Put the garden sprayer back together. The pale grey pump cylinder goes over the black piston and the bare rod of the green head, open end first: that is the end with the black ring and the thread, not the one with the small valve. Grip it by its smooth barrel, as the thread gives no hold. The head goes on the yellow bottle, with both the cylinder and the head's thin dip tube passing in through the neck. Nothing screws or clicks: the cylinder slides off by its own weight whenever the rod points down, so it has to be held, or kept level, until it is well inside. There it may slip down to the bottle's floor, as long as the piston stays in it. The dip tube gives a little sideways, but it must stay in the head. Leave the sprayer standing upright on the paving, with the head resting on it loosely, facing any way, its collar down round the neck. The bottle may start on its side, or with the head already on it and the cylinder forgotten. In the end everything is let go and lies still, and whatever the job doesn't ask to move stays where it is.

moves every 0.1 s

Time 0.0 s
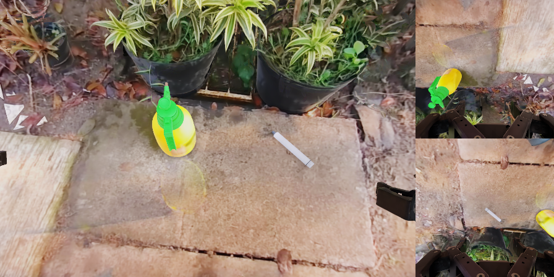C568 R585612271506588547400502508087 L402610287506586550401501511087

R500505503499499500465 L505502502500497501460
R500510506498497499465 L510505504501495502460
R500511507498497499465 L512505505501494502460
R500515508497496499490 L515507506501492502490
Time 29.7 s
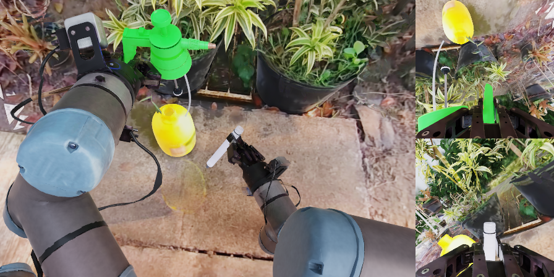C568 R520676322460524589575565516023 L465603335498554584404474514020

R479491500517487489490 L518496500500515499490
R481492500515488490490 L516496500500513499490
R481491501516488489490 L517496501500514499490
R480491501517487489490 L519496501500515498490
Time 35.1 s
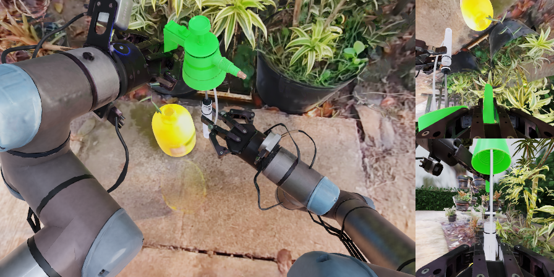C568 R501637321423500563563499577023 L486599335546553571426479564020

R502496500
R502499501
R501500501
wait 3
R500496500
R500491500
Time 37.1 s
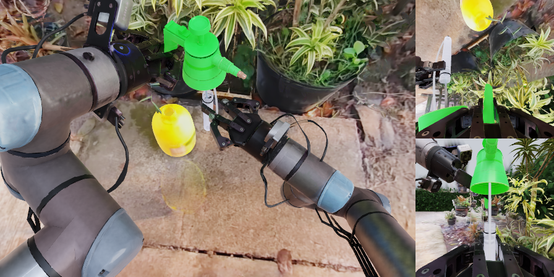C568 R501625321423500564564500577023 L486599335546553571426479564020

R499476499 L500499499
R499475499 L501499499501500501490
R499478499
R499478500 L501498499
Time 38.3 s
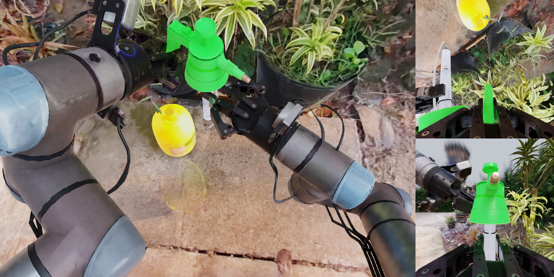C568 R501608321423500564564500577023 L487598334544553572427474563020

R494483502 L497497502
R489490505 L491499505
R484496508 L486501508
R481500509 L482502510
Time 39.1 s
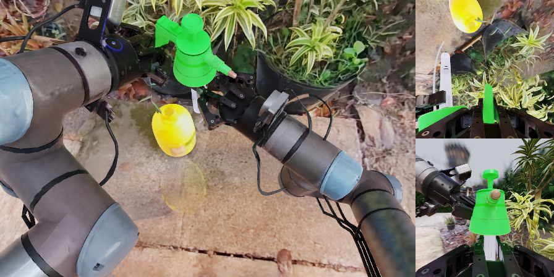C568 R495606325423500564564500577023 L481598338543553573428472563020

R478505511 L479506512
R478506511 L479506512
R478506511 L479506512
R478506511 L479506512
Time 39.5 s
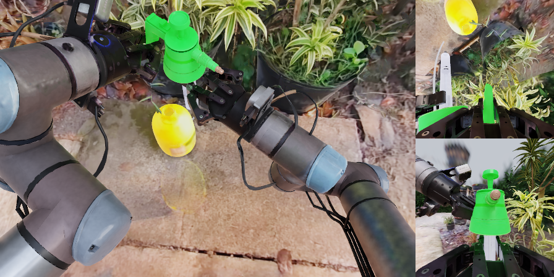C568 R490607327423500564564500577023 L476599341543553573428472563020

R478506511 L479506512
R478505511 L479506512
R478505511 L479506512
R478505511 L479506512
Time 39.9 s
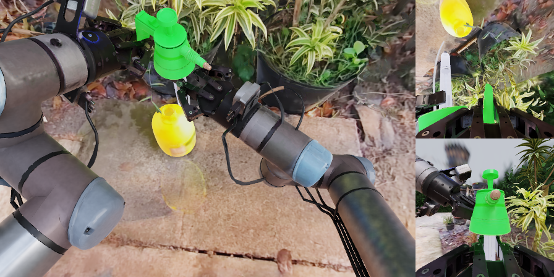C568 R485608330423500564564500577023 L471601344543553573428472563020

R483504509 L484505509
R483504508 L485504509
R485504508 L486504508
R485504508 L486504508
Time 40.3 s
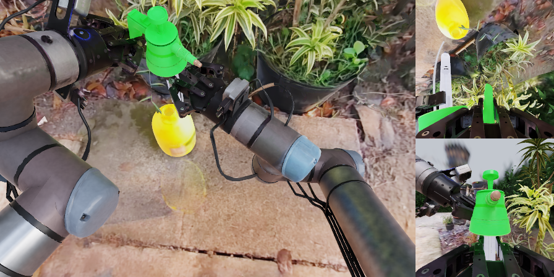C568 R482609332423500564564500577023 L468602346543553573428472563020

R485504507 L486503508
R486504507 L487503508
R487504506 L488503507
R488503505 L490502506
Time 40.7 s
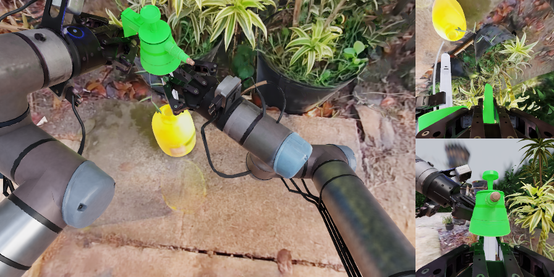C568 R478610334423500564564500577023 L464603348543553573428472563020

R489503505 L491501506
R490503505 L492501505
R491503504 L492501505
R491503504 L493501505
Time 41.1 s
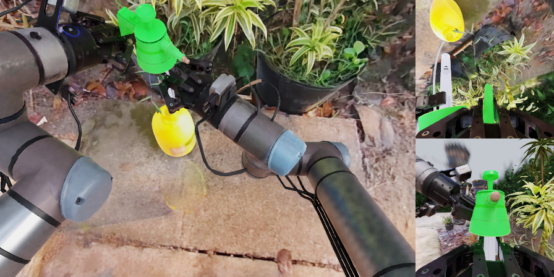C568 R476611336423500564564500577023 L462603349543553573428472563020

R492502504 L493501504
R493502503 L494501504
R493502503 L494500504
R494502503 L495500504
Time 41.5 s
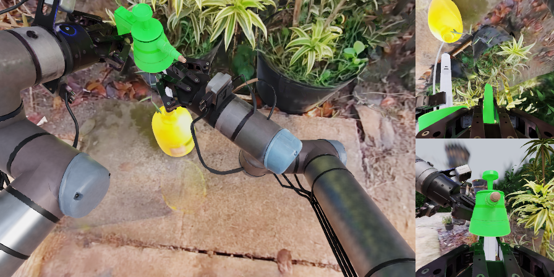C568 R475611336423500564564500577023 L461604350543553573428472563020

R494502502 L495500503
R494502502 L496500503
R495502502 L496500503
R495502502 L496500503
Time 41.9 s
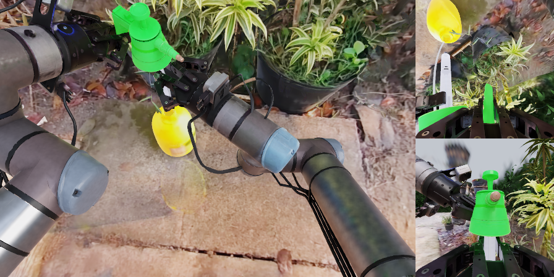C568 R474611337423500564564500577023 L460604350543553573428472563020

R495502502 L496500503
R495502502 L496500503
R495502502 L496500503
R495502502 L497500503
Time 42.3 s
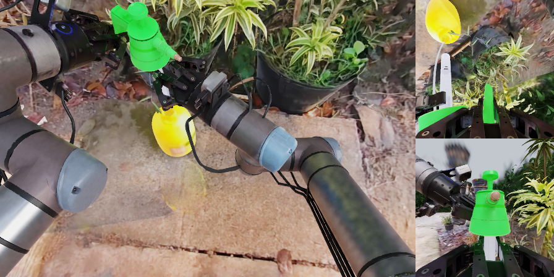C568 R473611337423500564564500577023 L459604351543553573428472563020

R495501502 L497500503
R495501502 L497500503
R496501501 L497500502
R496501501 L498500502
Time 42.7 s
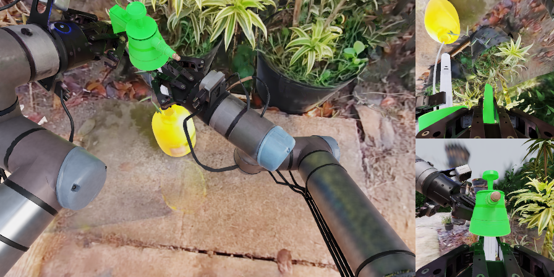C568 R472611338423500564564500577023 L458604351543553573428472563020

R497501500
R498501500
R498501500
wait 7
R500504500 L500503499
R499509500500499500490 L500506499
R499514500 L499512499
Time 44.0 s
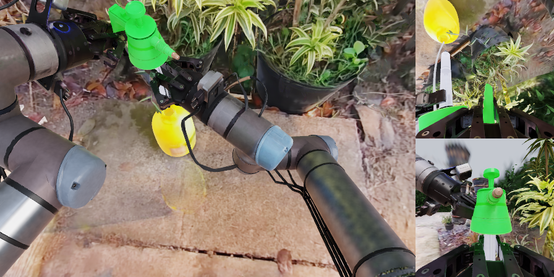C568 R471612338423500564564500577023 L458604352543553573428472563020

R498519499 L499518499500501499490
R499522499 L499522499
R499523499 L499524500
R499524499 L499525500
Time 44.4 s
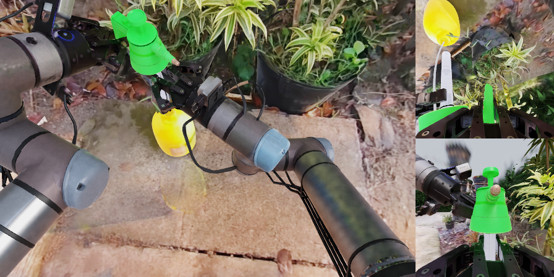C568 R471617338422500563563500578023 L458608352544553573428472563020

R499524499 L499525500
R499525499 L499526500
R500525499 L500526499
R501525499 L500526499
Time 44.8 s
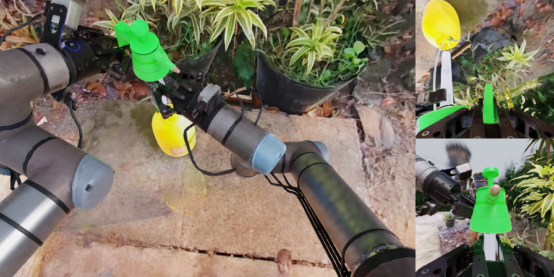C568 R471623338422500563563500578023 L457614352544552573428472564020

R501525498 L501526498
R502525498 L502525498
R503524497 L503525497
R503524497 L503525498
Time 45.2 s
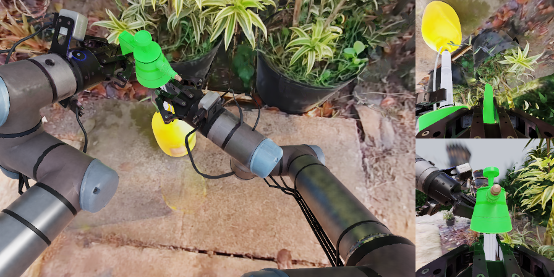C568 R471629338422500563563500578023 L458620351544552573428472564020

R503524498 L503525498
R503525498 L502526498
R502525499 L501526498
R502525499 L501526499
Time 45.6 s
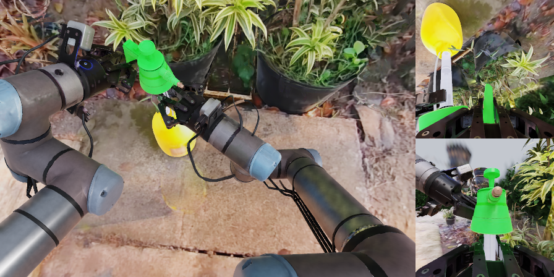C568 R471633337422499563563499578023 L458625351544552573428472564020

R502527500 L500526499
R501530500 L500526499
R500500500500500500490 L500500500
R500500500500500500490 L500500500
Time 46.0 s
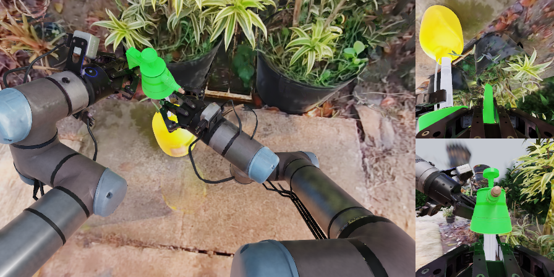C568 R471639337422500563563500578023 L458631351544553573428472564020

R500497500 L500496500
R500498500 L500496500
L500498500
hold
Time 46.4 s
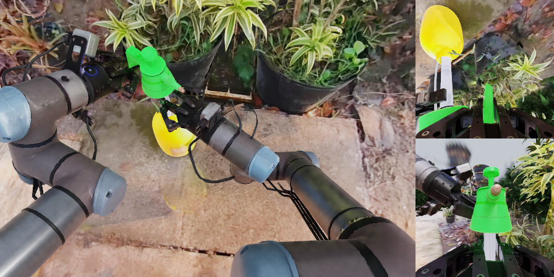C568 R471638337422500563563500578023 L458630351544553573428472564020

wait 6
R499500501499500498490 L499501501499500498490
R499500502497501497490 L498503502497501497490
R499501502497501496490 L498505503497501496490
R498503502497500496490 L497507503497500496490
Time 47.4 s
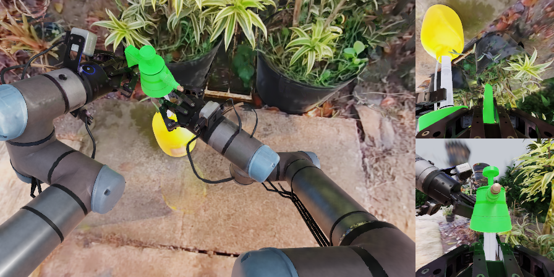C568 R471638338422502563563500578023 L458630351546553572428475564020

R499507501498500497490 L498510502498500497490
R499510501 L499512502
R500513500 L500514501
R500515500 L500517500
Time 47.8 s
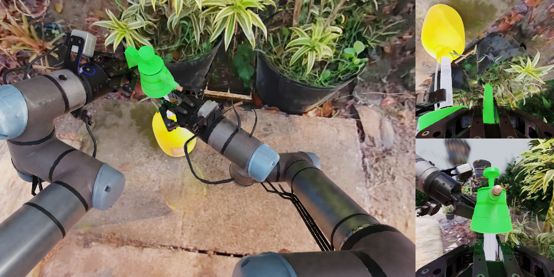C568 R471639338423505563563499578023 L458632352547553571427477565020

R500514500 L500514500
R501514500 L500514499
R501515500500500501490 L501514499
R501512500 L501512499
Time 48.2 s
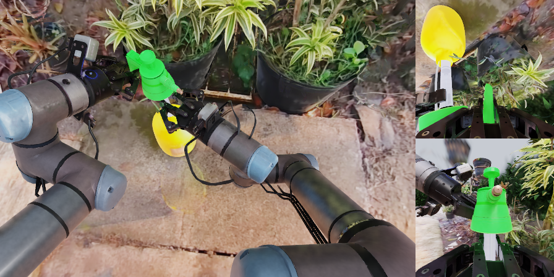C568 R471642338423505563563499578023 L458635352547553571427477565020

R501513500 L501513499500500501490
R501514500500500502490 L502514499
R502515500 L502515499501500502490
R502516500 L502516499
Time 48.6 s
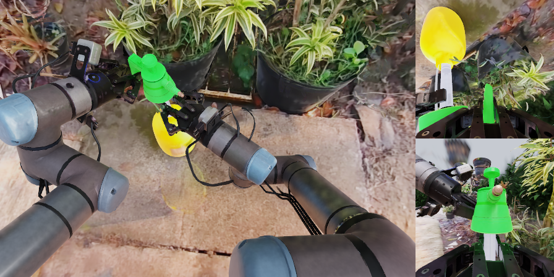C568 R471645337422504563563500578023 L458637351546553571427477565020

R502516500501500502490 L501517499
R502516500 L501517499
R502516500 L501517499
R501515500 L501517499500500501490
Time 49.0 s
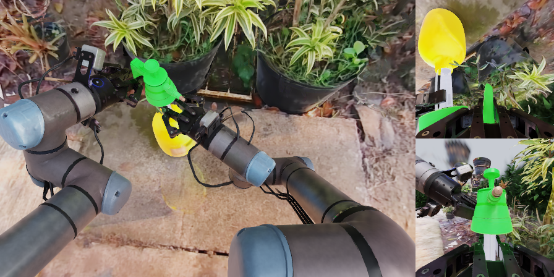C568 R471648337422502563563500578023 L458641351546553572428475564020

R501515500 L501517500
R501515500 L501516500501500502490
R501515500 L501516500
R501515500 L501516499
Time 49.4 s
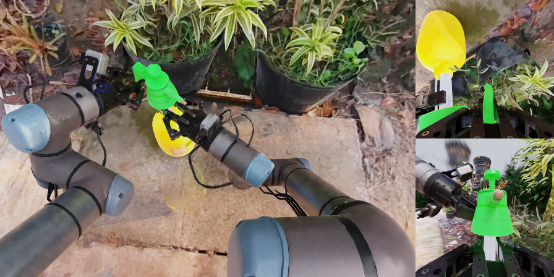C568 R471651337422502563563500578023 L458645351545553572428474564020

R501513501 L501513499
R501512501500500501490 L501513499
R502511501 L500512499
R502511501 L500511500
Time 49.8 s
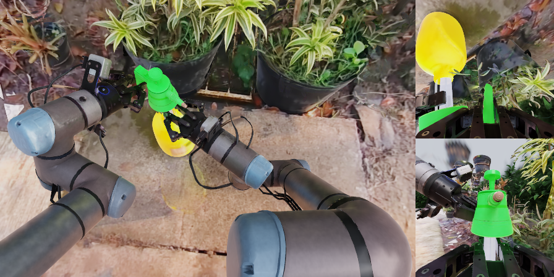C568 R471654337422502563563500578023 L458647351545553572428474564020

R501510501 L500511500
R501510501 L500511500
R501509501 L500510500
R501508501 L500509500
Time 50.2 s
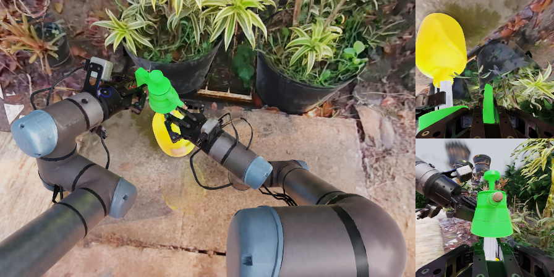C568 R472656337422501563563500578023 L458649351545552572428474564020

R501508501501500501490 L500509500
R501507501 L500508500
R501507501 L500508499
R501507500 L500507499
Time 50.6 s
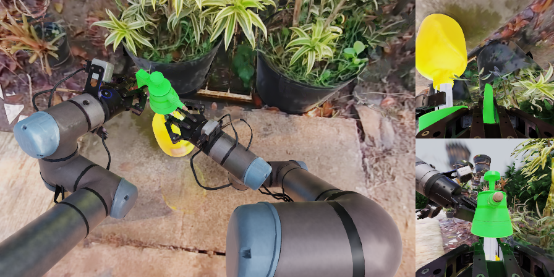C568 R472657337422500563563500578023 L458651351545552572428474564020

R501506500 L500507499
R501506501 L501507500
R501505501 L501506500500500501490
R501505501 L501506500
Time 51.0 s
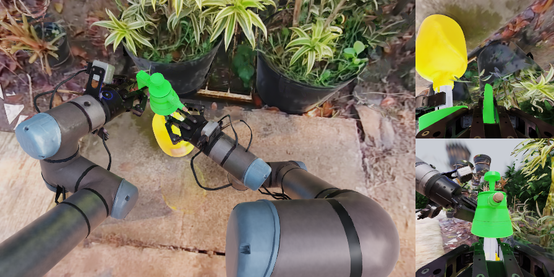C568 R472658337422500563563499578023 L459652351545553572428473564020

R501505501 L500506500
R501505501 L500506500
R501506501 L500506500
R501506501 L500506500
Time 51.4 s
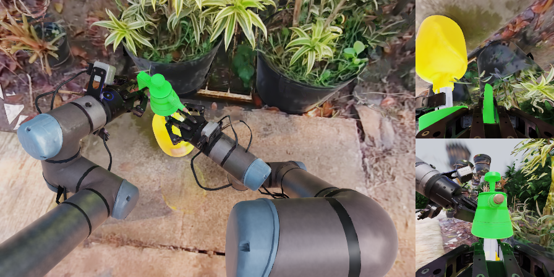C568 R472659337422500563563499578023 L459653351545553572428473564020

R501506501 L500506499
R501506501 L500506499
R501505501 L500505499
R501504501 L500504500
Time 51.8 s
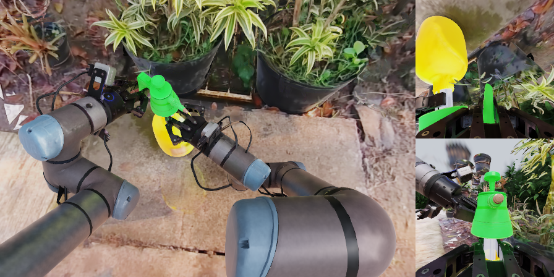C568 R472660337422500563563499578023 L459654351545553572428473564020

R501503501 L500503500
R501502501 L500503500
R501502501 L500502500
hold
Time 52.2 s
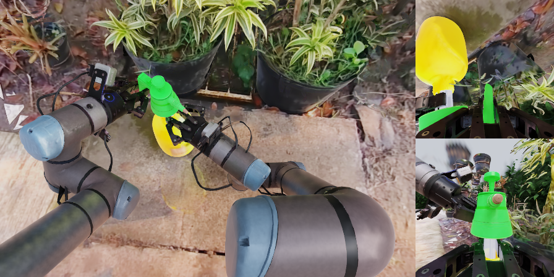C568 R472660337422500563563500578023 L459654351545553572428473564020

hold
hold
hold
hold
R500499499500500500519
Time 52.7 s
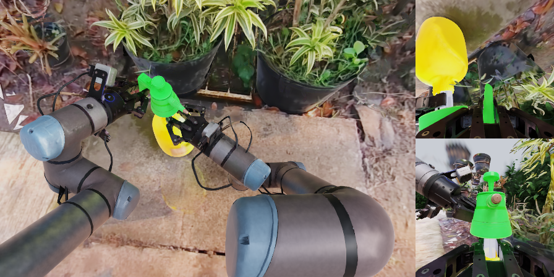C568 R472661337422500563563500578023 L459654351544553572428473564020

R500499499500500500519
R500499499500500500519
R500499499500500500519
R500499499500500500513
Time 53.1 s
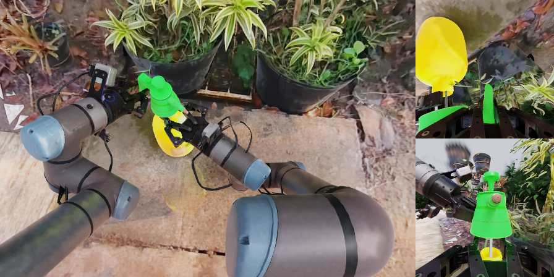C568 R472661337422500563563500578042 L459654351544553572428473564020

hold
hold
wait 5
R503500498
R506500496
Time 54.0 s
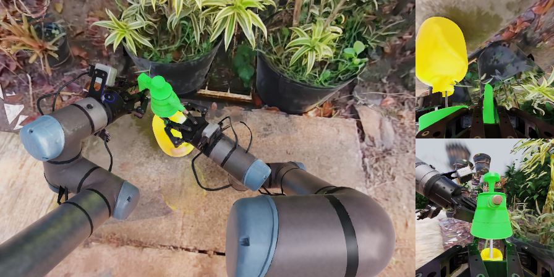C568 R472661337422500563563500578042 L459654351544553572428473564020

R509500493
R511500492
R512500491
R513500490
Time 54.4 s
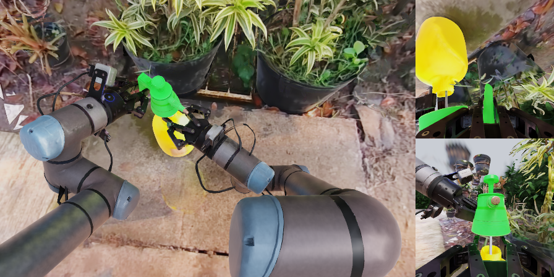C568 R474661335422500563563500578042 L459654351544553572428473564020

R513500490
R514500490
R514500490
R514500490
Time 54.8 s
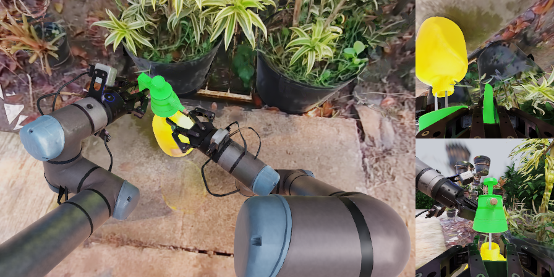C568 R477661333422500563563500578042 L459654351544553572428473564020

R513500490
R513500490
R513500490
R513500490
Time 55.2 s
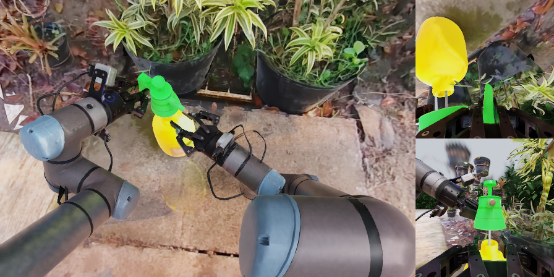C568 R480661330422500563563500578042 L459654351544553572428473564020

R512500490 L498502497500495500490
R511499491 L496504494500490500490
R510499492 L494505491500486500490
R510498492 L493506489500483500490
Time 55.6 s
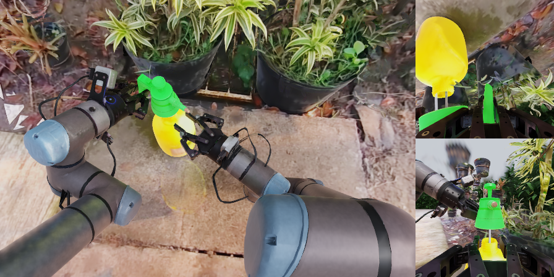C568 R483660328422500563563500578042 L458655350540553575424473559020

R510498493 L492506488500482500490
R510497493 L492506488500481500490
R509497493 L493507487500481500490
R509497493 L493507487500481500490
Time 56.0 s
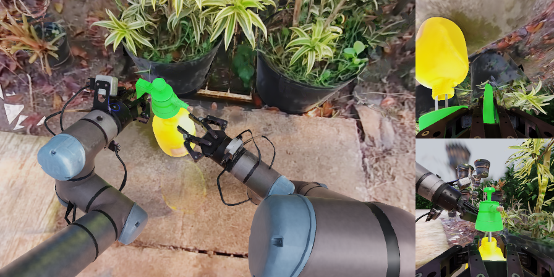C568 R485660326422500563563500578042 L456656347528553580416473547020

R509497493 L493508487500482500490
R509497493 L494508486500482501490
R509497493 L494509487500483501490
R509496493 L495510487500484501490
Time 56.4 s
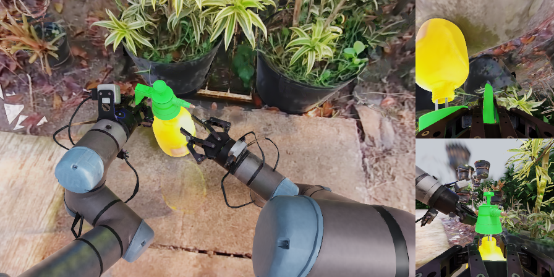C568 R487659324422500563563500578042 L455658344515553583410473534020

R509496493 L496511489500486500490
R509496493 L497512490500488500490
R507497494 L498510493500491500490
R507497494 L498511495500493500490
